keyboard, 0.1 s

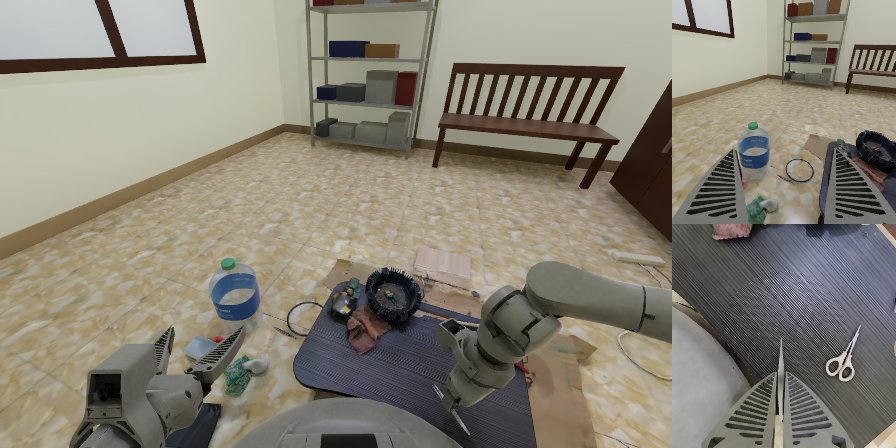R 265 675 291, -4 100 7, 90 0 44, 8. L -230 433 302, 0 34 94, 100 -3 1, 119. Base. Camera 727, 0 55 84, 100 -1 0

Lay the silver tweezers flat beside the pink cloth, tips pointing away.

R> a11 f1 w9 e4 x5
